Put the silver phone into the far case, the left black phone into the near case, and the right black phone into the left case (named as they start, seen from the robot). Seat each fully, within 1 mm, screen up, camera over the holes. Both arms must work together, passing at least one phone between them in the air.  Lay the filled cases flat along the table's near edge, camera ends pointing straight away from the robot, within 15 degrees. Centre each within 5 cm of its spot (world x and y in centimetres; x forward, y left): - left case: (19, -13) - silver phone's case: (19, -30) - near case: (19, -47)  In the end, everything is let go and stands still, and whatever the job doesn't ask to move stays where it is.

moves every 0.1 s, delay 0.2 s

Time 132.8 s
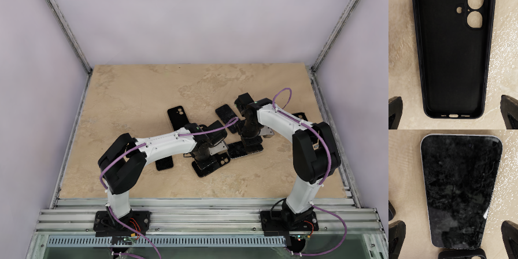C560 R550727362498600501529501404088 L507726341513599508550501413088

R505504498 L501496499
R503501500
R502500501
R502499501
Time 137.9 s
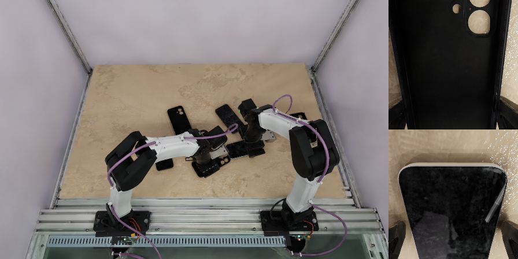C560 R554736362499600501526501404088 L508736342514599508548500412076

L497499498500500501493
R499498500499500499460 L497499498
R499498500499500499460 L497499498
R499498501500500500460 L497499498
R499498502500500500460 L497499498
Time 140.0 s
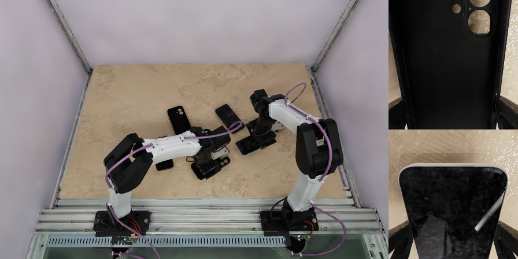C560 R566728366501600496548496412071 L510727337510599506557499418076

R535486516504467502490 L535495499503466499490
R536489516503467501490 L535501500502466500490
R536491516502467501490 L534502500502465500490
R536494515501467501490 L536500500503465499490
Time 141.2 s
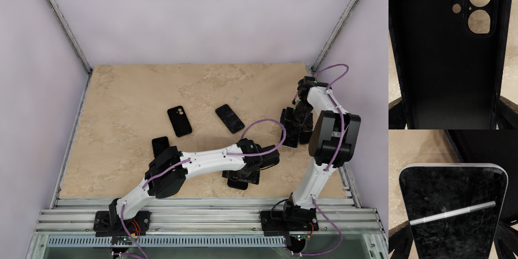C560 R602725379500600498597499475071 L540726325501599513599501483076

R525495509501476501490 L508516509504487499490
R520495508501479501490 L508512511505491498490
R515495508502481501490 L509511511505494498490
R514496509502483501490 L509513511505495498490
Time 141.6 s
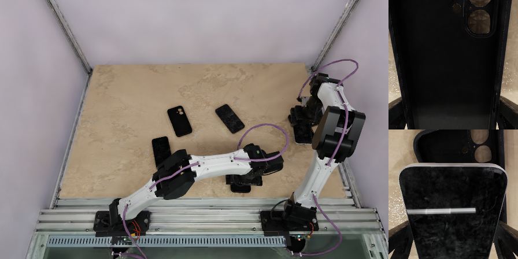C560 R612726383501600497600499497071 L541730324497599513600503496076

R514496508502486501490 L508515511505496498490
R511496506502490501490 L508515510504497498490
R505497506502492500490 L507516510504497499490
R501498506502494500490 L507514510504497499490
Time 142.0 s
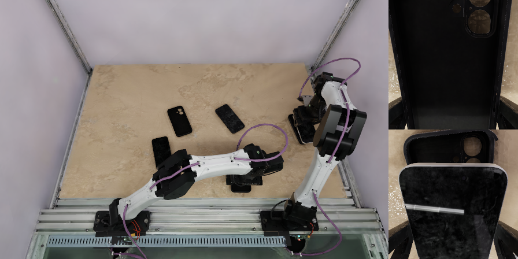C560 R616727385501600497599500511071 L541731324497599513600503498076

R498500507503495500490 L507514510504497499490
R497501508503496500490 L507515509504497499490
R497500508504497500490 L506515509504497499490
R498499508504498500490 L506514509504497499490
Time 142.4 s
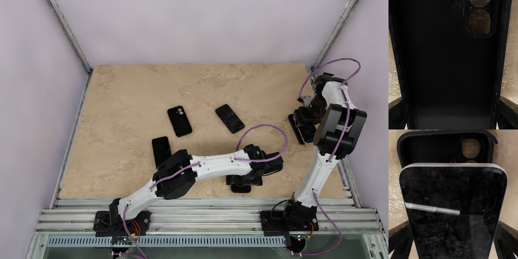C560 R616728384501600496599500515071 L541732324498599513600503498076

R499498508504498500490 L505514509504497499490
R498498507504498500490 L506512509504498499490
R498498507504498500490 L506512509504498499490
R498497507504499500490 L507510510504498499490
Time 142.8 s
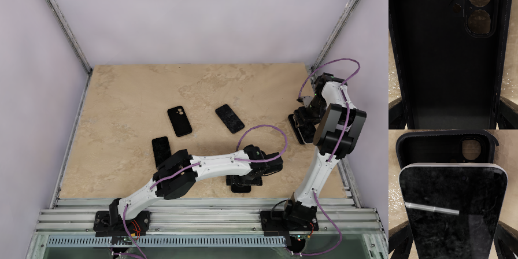C560 R617729385501600496599500516071 L541733324498599513600503498076

R498498506503499500490 L506510509504498499490
R498498504 L504507507503498499490
R497498502 L504501505
R497497501 L503500504
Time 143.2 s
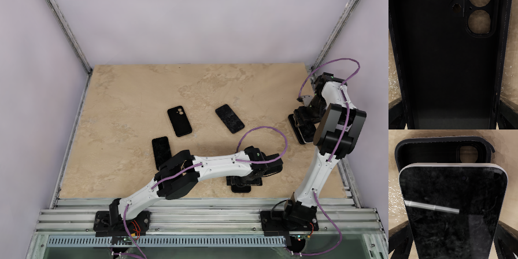C560 R617729386501600498599499516071 L542735326497599515600503499076

R498498500 L501500502
R499498500
R500498499
R500498499
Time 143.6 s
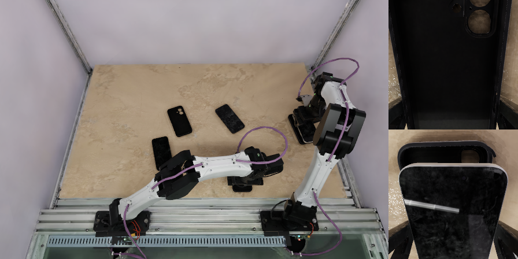C560 R617729386502600498599499517071 L543735326499598517600501500076

R500498499
R500498499
R500498499
R500498499
R500498499
R500498499
R500498499 L500500499499500501514
L500500499499500501512
L501500499499500500511
L503500499
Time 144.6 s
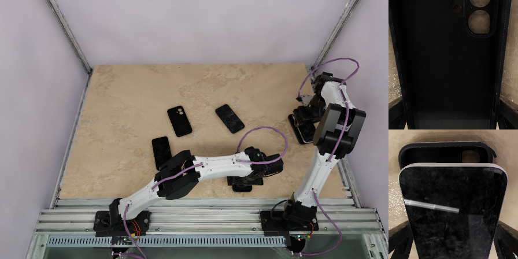C560 R616729386501600498599499517071 L543735326498598517600502500081

L504500499
L503500499
L503489499
L503478499
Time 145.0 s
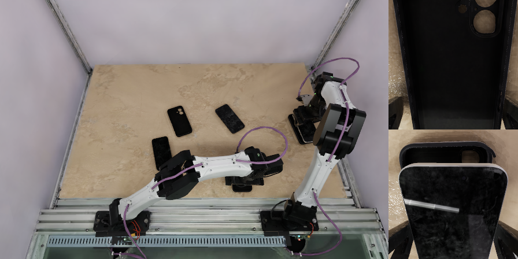C560 R616728387502600499599499517071 L542735326497598517600503500086

L497469502
L488465505498499499500
L471470509497498501500
L460467515497496500500
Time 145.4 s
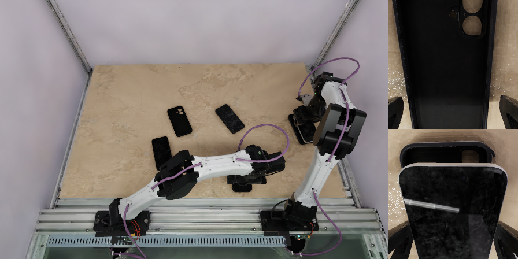C560 R616728386502600499599499517071 L543732326498599517600502500087

L461467516498497498500
L462469518498497496500
L464476517498499495500
L460483516497499496500
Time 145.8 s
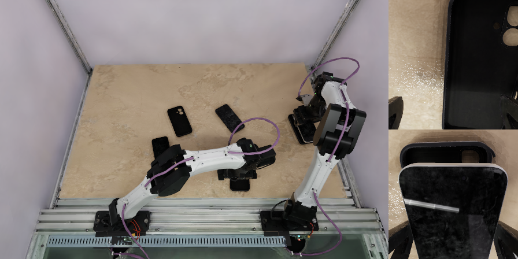C560 R616728386502600499599499517071 L533728330494599514600505505087

R499501501 L459485519498499496500
R498501503500499501490 L460484520498499495500
R497502505 L462484520499499494500
R496502506 L462485519499500494500
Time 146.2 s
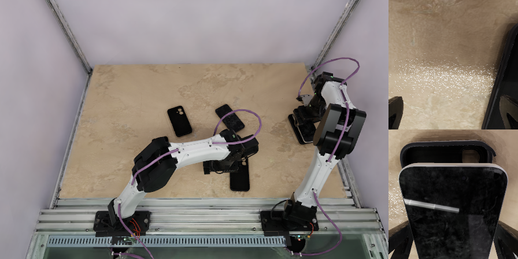C560 R616728386501600499599499517071 L519727335492599510599507509087

R496503508501498500490 L461486519499500494500
R496503510 L460488519499500494500
R496503510 L460488519499500494500
R497503509 L460489519499500495500
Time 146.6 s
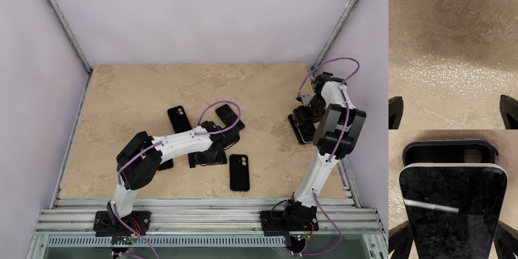C560 R616728386501600498598500517071 L504726341493600507599506514087

R499503509 L461489518499501495500
R500504509 L460490517498501495500
R500506508 L459491516498501495500
R500507508 L458491517499501495500
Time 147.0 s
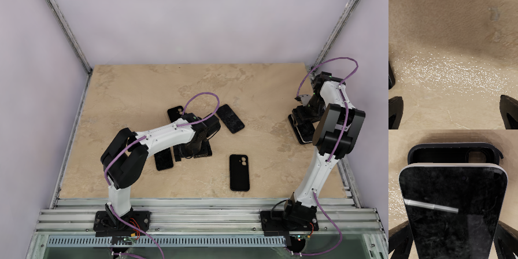C560 R615728386501600498598500518071 L491726347494600504598505519087

R500508508 L459494516499501496500
R500509508 L461496515499501496500
R500510508 L466497513499502496500
R500510508 L473497510500503496500
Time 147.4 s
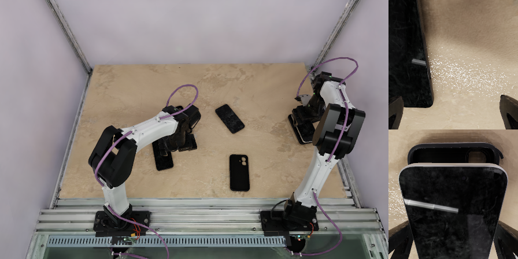C560 R615728386501600498598500518071 L479726352495600501597505523087

R500511508 L479497508501503496500
R499511507 L484497506501503496500
R499511507 L486497505502503496500
R499511506 L488496505502502496500
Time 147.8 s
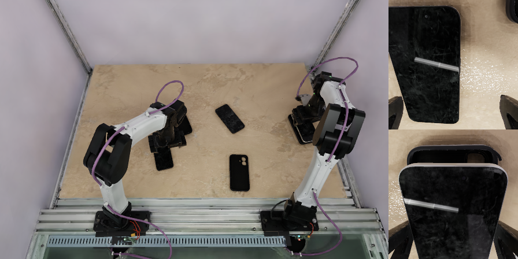C560 R615728387501600499598499518071 L469728356496600498597505524087

R499511506 L490496504502502496500
R500511505 L492495504502502497500
R500509503 L492496504502502497500
R500504502 L491496503501502497500
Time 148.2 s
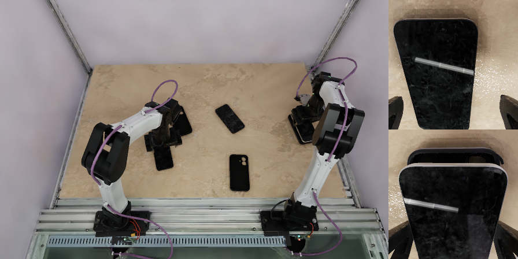C560 R615729387501600499598499519071 L466729357496600497597504524087

L491497502501501497500
L494496501501501497500
L497496499501502497500
L499495499501502497500
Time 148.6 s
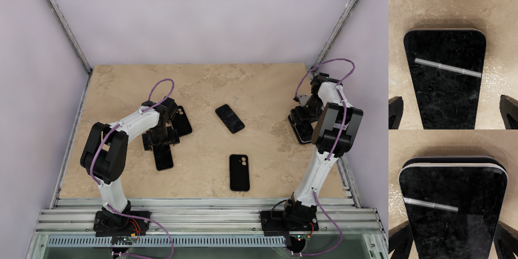C560 R615732389501600499598499519071 L463729359497600497597504525087

L499495499501502498500
L499495499501502498500
L499495499
L499495500
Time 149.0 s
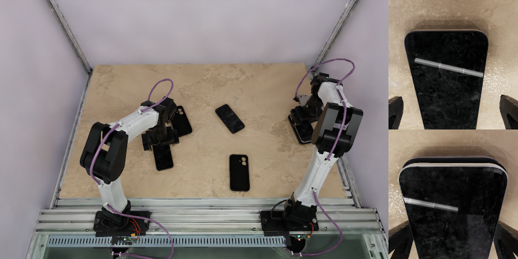C560 R615732389501600499598499519071 L463729358498600497597503524087

L500496501
L500498500
hold
hold
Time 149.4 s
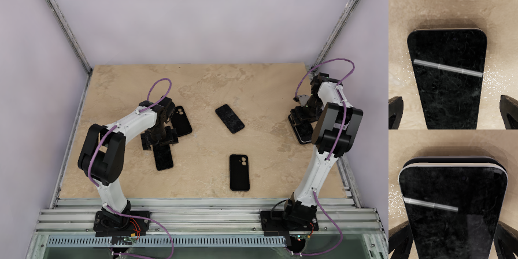C560 R615732389501600499598499519071 L463728358499600498597501523087

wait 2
R500499500500499500518
R500499500500499500518
R500499500500499500517
hold
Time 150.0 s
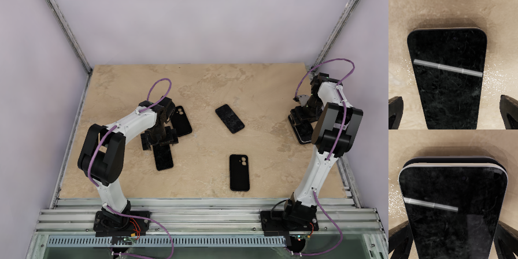C560 R615732389501600499598499519087 L463728358499600498597501523087

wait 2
R500493500
R500486500
R500485501
R500484504
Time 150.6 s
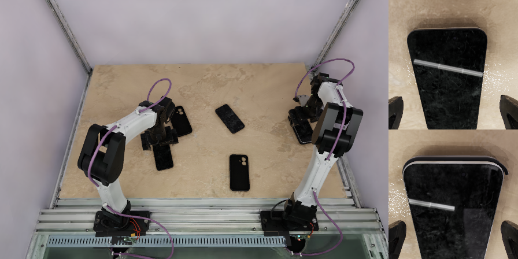C560 R615731388501600498598500520087 L463728358499600498597501523087

R500488504501500501460 L499504500
R499491504501500501460 L498509500
R500496503501500501460 L498512500500499500500
R500501503501500500484 L499513501
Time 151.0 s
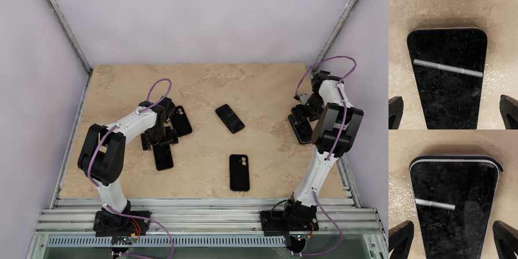C560 R615728389500600499598500520061 L463728358499600498597501523087

R500505502501500500490 L499513502
R500507502 L499514502
R501510502 L499515502
R500512501 L499516503
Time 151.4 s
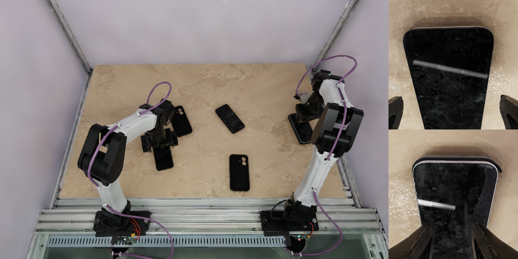C560 R614728389500600499598500520033 L463731358500600499597501523087

R500516501 L499515503
R500518501 L499515502
R500518502 L499514500
R500517501 L499512499
